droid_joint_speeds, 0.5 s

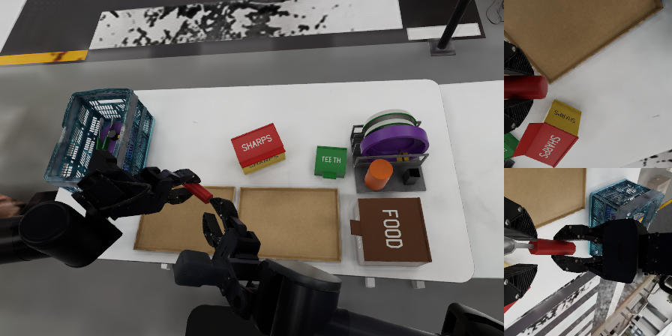R joints -14 -52 67 -144 -10 48 -26, 331 -9 216, 74 51 -45, 67 -51 54, 28. L joints -57 50 -90 -129 149 -44 50, 411 68 171, 40 -30 -87, 69 -52 50, 27. Camera 143 -205 858, 41 16 -90, 4 -99 -16

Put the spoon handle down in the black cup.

[0.00, 0.08, 0.00, 0.03, -0.04, 0.03, 0.00, 0.71, 0.00, 0.00, 0.00, 0.00, 0.00, 0.00, 0.00, 1.00]
